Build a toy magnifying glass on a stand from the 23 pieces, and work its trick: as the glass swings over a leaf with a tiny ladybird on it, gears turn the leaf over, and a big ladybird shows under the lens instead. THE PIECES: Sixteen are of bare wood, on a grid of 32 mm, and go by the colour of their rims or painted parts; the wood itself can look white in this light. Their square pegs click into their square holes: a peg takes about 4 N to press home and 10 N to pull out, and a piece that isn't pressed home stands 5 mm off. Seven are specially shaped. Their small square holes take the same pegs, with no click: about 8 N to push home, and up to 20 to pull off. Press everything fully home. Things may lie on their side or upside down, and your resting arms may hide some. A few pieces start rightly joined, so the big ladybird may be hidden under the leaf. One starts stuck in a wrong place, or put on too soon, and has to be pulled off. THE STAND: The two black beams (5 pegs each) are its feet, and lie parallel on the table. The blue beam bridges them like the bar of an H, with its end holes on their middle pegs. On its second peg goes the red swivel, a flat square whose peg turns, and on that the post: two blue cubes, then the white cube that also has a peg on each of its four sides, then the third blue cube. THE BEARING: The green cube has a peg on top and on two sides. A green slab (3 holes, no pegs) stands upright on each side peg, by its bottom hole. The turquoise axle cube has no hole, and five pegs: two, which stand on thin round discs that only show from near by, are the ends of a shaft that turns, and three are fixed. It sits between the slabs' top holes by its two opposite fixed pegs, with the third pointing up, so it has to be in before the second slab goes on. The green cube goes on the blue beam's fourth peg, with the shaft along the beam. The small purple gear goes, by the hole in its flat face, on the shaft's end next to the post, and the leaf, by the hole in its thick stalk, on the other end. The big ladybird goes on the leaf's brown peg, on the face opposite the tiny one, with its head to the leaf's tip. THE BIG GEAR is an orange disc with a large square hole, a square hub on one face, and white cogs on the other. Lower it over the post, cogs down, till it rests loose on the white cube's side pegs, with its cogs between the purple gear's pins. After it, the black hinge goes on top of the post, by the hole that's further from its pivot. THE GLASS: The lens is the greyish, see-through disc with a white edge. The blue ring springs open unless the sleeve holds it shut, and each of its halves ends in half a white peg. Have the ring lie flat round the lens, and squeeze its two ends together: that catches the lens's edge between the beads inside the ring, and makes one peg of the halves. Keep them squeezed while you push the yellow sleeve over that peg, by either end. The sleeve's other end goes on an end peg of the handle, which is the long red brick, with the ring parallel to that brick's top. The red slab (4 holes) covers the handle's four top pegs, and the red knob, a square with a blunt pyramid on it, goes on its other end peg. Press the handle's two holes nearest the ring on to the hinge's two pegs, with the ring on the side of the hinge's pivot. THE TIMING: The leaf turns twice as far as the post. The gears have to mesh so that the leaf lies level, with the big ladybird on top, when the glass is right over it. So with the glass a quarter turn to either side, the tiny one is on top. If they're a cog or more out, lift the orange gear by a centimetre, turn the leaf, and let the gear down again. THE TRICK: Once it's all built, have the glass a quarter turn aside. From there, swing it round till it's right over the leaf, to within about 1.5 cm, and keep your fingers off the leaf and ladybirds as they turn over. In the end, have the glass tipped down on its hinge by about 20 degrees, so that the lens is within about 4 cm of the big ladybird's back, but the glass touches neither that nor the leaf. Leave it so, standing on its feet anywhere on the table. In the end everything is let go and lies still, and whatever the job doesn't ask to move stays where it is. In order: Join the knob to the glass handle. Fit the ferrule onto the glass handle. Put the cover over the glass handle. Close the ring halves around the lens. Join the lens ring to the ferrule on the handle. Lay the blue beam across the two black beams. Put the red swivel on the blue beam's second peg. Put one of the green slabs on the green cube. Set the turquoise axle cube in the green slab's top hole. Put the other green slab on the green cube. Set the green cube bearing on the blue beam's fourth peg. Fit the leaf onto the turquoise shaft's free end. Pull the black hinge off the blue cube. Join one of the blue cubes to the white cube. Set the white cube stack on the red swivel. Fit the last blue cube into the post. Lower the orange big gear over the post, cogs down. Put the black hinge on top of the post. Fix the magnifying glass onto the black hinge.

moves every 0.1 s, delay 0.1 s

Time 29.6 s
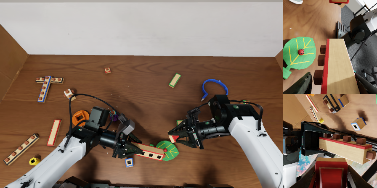C561 R525640282411545494541573445031 L499651274593530480504436423043

L501497501
hold
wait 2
R500501499 L501497500501500499490
R500502499499499500490 L501495500501501498490
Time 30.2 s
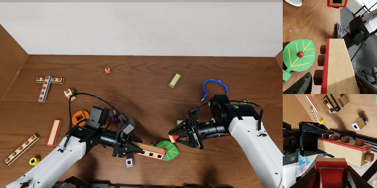C561 R525640282411545494541573445031 L499650275594529480503437423043

R500502499 L501496500
L501497500
hold
hold
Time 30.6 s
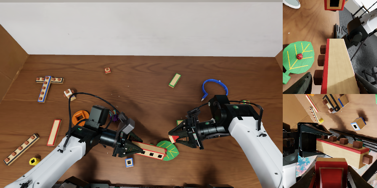C561 R525640282411545494541573445031 L500649275594528480502437422043

hold
hold
hold
hold
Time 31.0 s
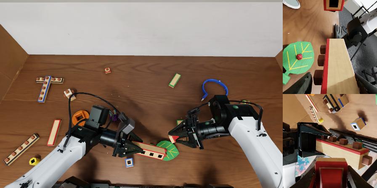C561 R525641282411545493541573446031 L500649275594528480502437422043

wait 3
L499503501500499502490
L498506502500498503490
L498506502500498503490
L498506502500498503490
L499503501500499502490
L500500500500500500490
